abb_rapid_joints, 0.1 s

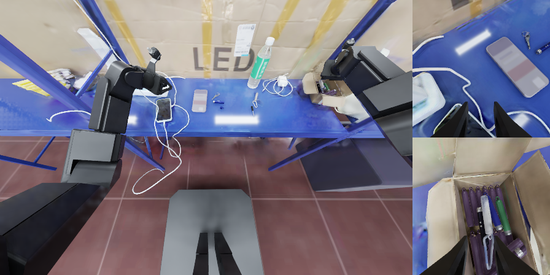R joints -60 41 44 -42 -46 -17 55, 741 -562 97, 48 -38 -79, -41 -89 18, 29. L joints 33 -24 -11 88 42 -25 -71, 659 194 118, 58 -46 -67, -62 -78 0, 28. Torso joints 100. Base. Camera 218 29 446, 49 0 -87, -1 -100 0
T_ROB_R: MoveAbsJ [-60.1,41.1,44.2,-42.0,-46.4,-16.8,55.4], vmax, fine, tool0;
T_ROB_R: g_MoveTo 29.2;
T_ROB_L: MoveAbsJ [32.6,-23.9,-11.1,88.1,42.4,-24.9,-70.9], vmax, fine, tool0;
T_ROB_L: g_MoveTo 27.9;
Set_torso [100.0];
Set_base [0.0,0.0,0.0];

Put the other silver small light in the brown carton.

T_ROB_R: MoveAbsJ [-57.4,42.0,43.7,-52.7,-46.4,-22.7,58.6], vmax, fine, tool0;
T_ROB_R: g_MoveTo 29.6;
T_ROB_L: g_MoveTo 28.4;
Set_base [0.0,0.0,-0.2];
